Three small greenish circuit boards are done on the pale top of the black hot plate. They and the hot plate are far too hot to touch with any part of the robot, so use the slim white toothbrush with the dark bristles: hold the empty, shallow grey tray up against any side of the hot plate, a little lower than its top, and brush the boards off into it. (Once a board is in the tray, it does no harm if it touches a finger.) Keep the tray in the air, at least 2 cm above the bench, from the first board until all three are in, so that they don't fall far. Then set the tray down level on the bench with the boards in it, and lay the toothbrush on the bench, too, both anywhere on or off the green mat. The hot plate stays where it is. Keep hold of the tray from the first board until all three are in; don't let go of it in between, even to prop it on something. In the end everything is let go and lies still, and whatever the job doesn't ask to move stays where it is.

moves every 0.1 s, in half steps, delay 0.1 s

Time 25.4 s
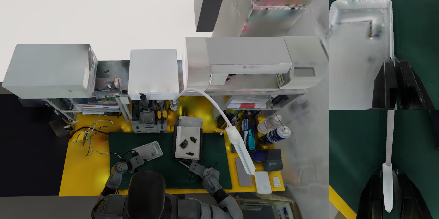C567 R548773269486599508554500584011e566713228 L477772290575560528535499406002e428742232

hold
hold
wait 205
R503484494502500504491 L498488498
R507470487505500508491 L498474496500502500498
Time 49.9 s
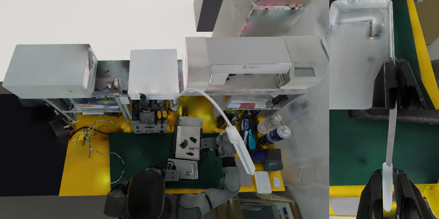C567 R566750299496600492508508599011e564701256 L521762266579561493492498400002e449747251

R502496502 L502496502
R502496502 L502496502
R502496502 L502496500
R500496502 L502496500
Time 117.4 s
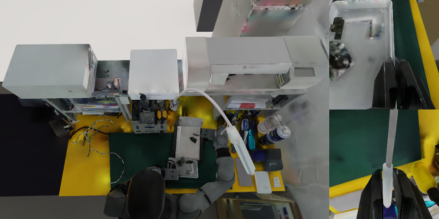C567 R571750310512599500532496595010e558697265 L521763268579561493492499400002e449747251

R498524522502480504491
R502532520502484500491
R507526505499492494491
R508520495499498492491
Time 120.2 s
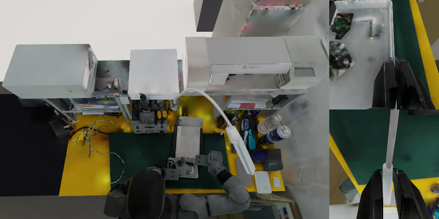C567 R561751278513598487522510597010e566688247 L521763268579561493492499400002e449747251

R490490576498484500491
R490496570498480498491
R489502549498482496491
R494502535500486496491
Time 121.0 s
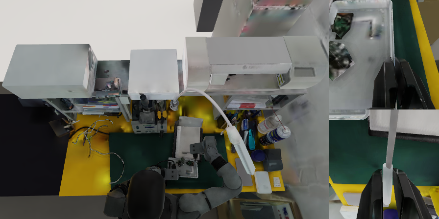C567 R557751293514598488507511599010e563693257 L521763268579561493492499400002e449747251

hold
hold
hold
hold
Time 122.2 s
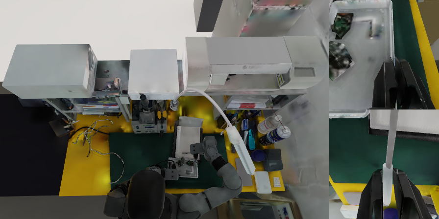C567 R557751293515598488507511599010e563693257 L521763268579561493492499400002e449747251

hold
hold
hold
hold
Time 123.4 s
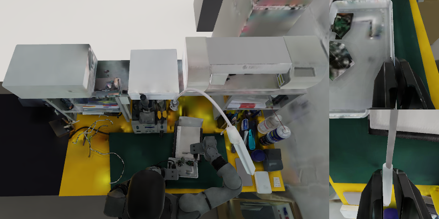C567 R557751293515598488507511599010e563693257 L521763268579561493492499400002e449747251

hold
hold
hold
hold
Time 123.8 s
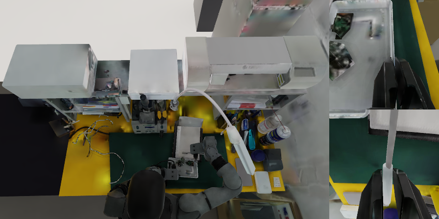C567 R557751293515598488507511599010e563693257 L521763268579561493492499400002e449747251

hold
hold
hold
hold
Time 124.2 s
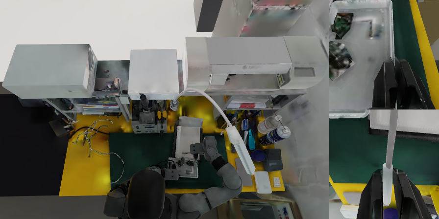C567 R557751293515598488507511599010e563693257 L521763268579561493492499400002e449747251

hold
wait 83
R495512490504506504491
R490522483509512509491
R490530483508510503491
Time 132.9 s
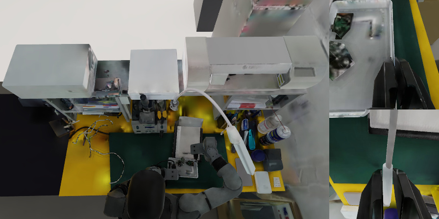C567 R557753291513599489510509599010e564693256 L521763268579561493492499400002e449747251

R491532493506506497491
R493520491501502494491
R498510480499500494491
R496504466497500494491
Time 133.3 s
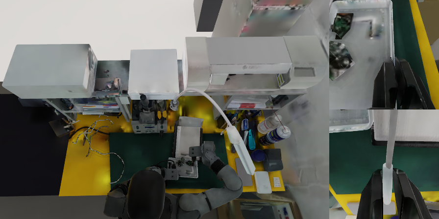C567 R555756289514599492513506599010e564694255 L521763268579561493492499400002e449747251

R493504453495500494491
R490502449497500494491
R490500449
R507484473
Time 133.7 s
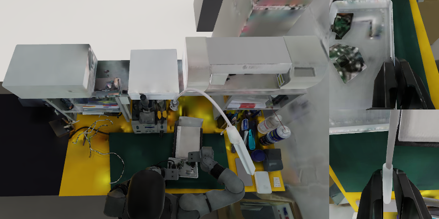C567 R555756281518598491513507599010e565692251 L521763268579561493492499400002e449747251

R526468495
R546470513
R560482516
R552492514
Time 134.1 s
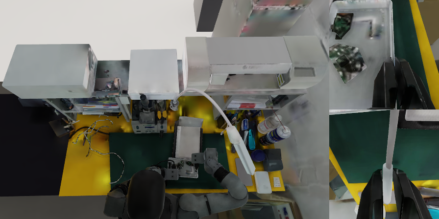C567 R561751282518598491512507599010e566689248 L521763268579561493492499400002e449747251

R541496510
R523500504
R512500499
R504502496
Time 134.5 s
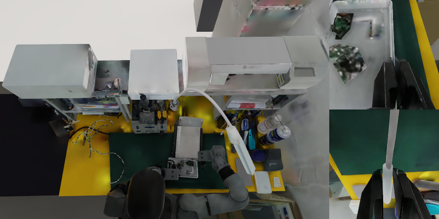C567 R566750284517598491512507599010e566688246 L521763268579561493492499400002e449747251

R502502496
R504502496
R504502496
R502502496
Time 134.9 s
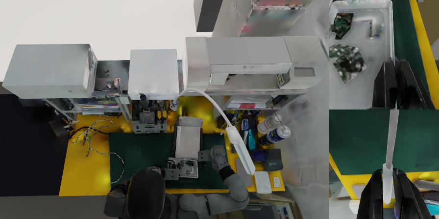C567 R566750284517598491511507599010e566688246 L521763268579561493492499400002e449747251

R504502496
R504502496
R502502496
R504502496
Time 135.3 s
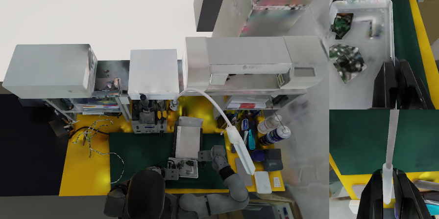C567 R566750284517598491511507599010e566688246 L521763268579561493492499400002e449747251

R504502496
R502502496
R502502496
R504502496
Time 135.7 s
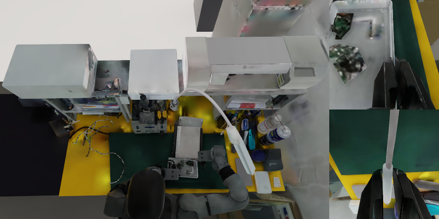C567 R566750284517598491512507599010e566688246 L521763268579561493492499400002e449747251

R502502496
R502502496
R502502496
R502502496
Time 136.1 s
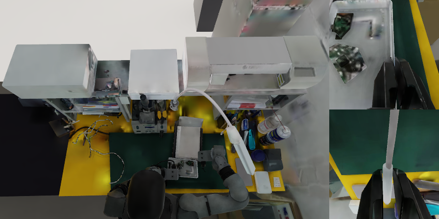C567 R566750284517598491512507599010e566688246 L521763268579561493492499400002e449747251

R502502496
R502502496
R502502496
hold
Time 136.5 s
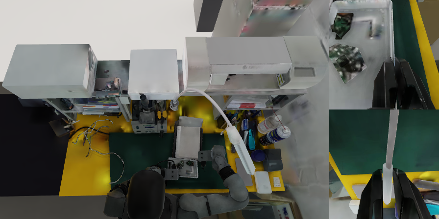C567 R566750284517598491512507599010e566688246 L521763268579561493492499400002e449747251

R502502498
R502500498
R502500498
hold
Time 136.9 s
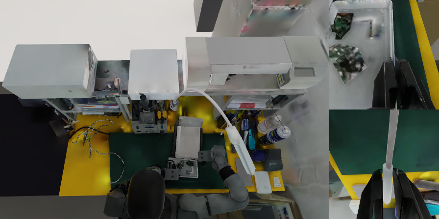C567 R566750283517598491512507599010e566688246 L521763268579561493492499400002e449747251

hold
hold
hold
hold
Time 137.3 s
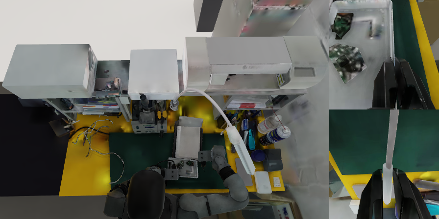C567 R566750283517598491512507599010e566688246 L521763268579561493492499400002e449747251

hold
hold
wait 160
L489496493
L480492486
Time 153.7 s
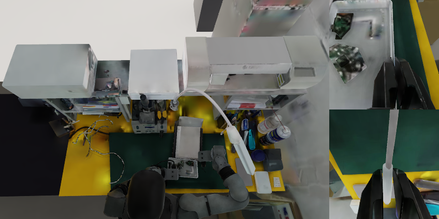C567 R566750283517598490512508599010e566688246 L521762268579560493492500400002e447747251

L456492485
L436494489500504500498
L421496499
L422490503500506496498
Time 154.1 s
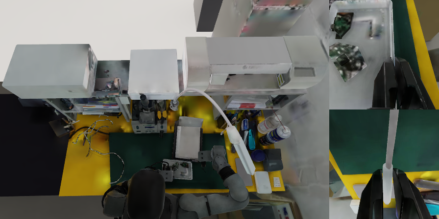C567 R566750283517598490512508599010e566688246 L510763266578562492491499400002e439746248

L420490501500506496498
L418490505502506496498
R507512487496502504491 L420488505501506494498
R511524473493504509491 L418488507503506494498
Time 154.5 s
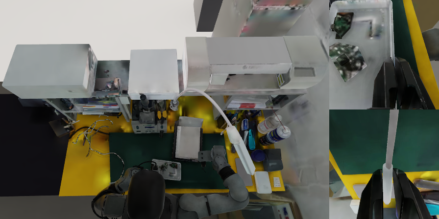C567 R567751283517598490513508599010e566688246 L495763266578562489488497401002e426741241

R519542454488506515491 L419496513504506496498
R522554443486506520491 L420504519504504498498
R519562450488506517491 L439520531
R514564462493504513491 L456534539
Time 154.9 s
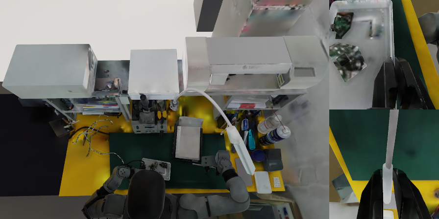C567 R571760273507598481515518597010e567689245 L482764268578561487485499401002e419736235

R510560479497502506491 L475538531
R506558485 L484534520
R503544494 L493528507
R506532495 L494526503
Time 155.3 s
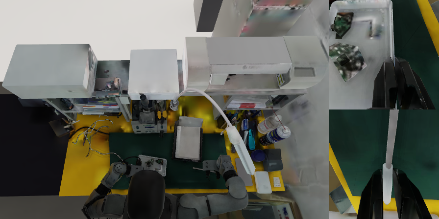C567 R571770271504598480515520597010e567693246 L479769272579559488485499401002e419736235

R506516497 L496518500
R506508495 L494510501
R504504496 L496504500
R502502496 L496502500
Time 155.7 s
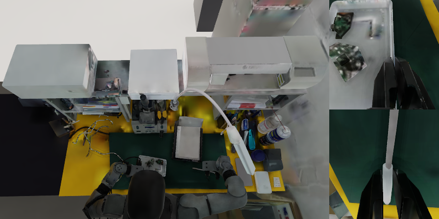C567 R571772271504598480516519597010e567695246 L479771272579559487485499401002e420736235

R502502496 L496504500
R502502496 L496502500
R502502496 L496502500
R502502496 L496502500
R502502496 L496502500
L496502500
L496502500
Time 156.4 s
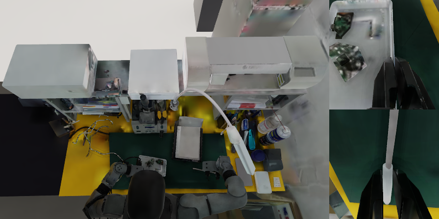C567 R572772270504598480516520597010e567695246 L479771272579560487485499401002e420736235

L496502500
L496502500
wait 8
R500500500500500500522 L500500500500502500524
R500500500500500500522 L500500500500502500524
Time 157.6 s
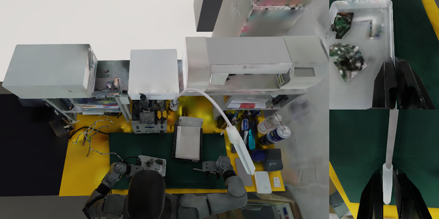C567 R572772270504598479516520597015e567695246 L478772272579560488485499401009e420736235

R500500500500500500516 L500500500500500500517
hold
hold
hold
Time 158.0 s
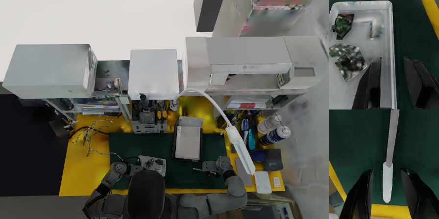C567 R572772270504598479516520597031e567694246 L478771272579560488485499401026e419736235

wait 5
R500486500 L500486500
R500470500 L500472500
R498448500 L500450500
R494434503 L502432498
R494434503 L502430498
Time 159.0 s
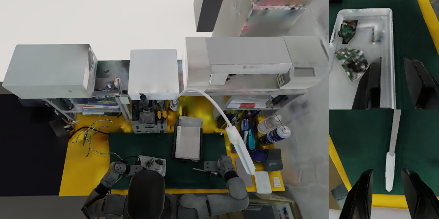C567 R573764270506598480516519597031e567690244 L478765273578561488485500401026e418735236

R490440503 L504434500
R490456503 L502450498
R492466503 L502462498e486484518
R494482503 L500480498e487486513
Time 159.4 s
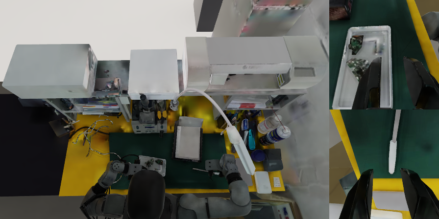C567 R572756270505598479515520597031e566686241 L478756273578561488485500401026e416733238

R496490502 L502488500
R496496502 L504494502
R496496504 L502496502
R496496504
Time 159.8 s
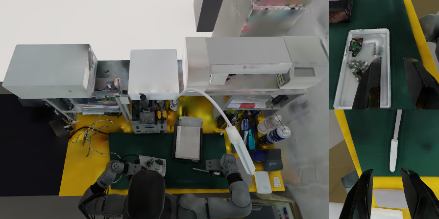C567 R572755270505598479515520597031e566685240 L478754273579560488485500401026e415731239

R496496504
R496496504
R496496504
R496498502
R496498504
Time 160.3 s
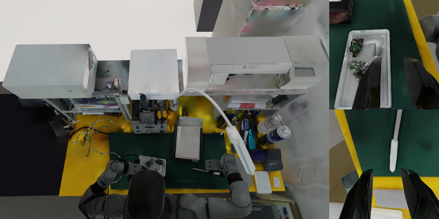C567 R572755270505598479515520597031e566685240 L478754273579560488485500401026e415731239

R496496504
R498496504
R498498504
R498498504
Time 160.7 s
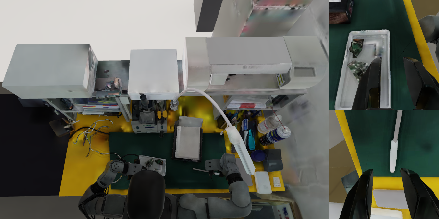C567 R572755270505598479515520597031e566685240 L478754273579560488485500401026e415731240

R498496504
R498496504
R498498504
R498498504
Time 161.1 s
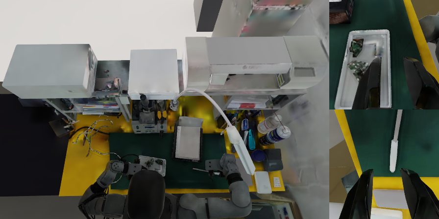C567 R572755270505598479515520597031e566685240 L478754273579560488485499401026e415731240

R498498504
R498498504
R498498504
R496498504
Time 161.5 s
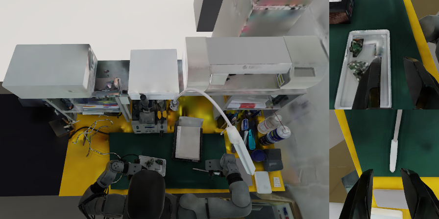C567 R572755270505598479515520597031e566685240 L478754273579560488485499401026e415731240

R496498504
R498498502
R498498502
R498498502
R498498502
R498498502
done
